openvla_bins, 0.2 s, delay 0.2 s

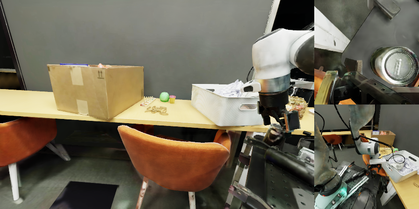R 449 99 469, 33 91 25, -11 30 -95, 88. Camera 292, 5 -95 -31

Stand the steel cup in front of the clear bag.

128 128 128 128 128 128 140
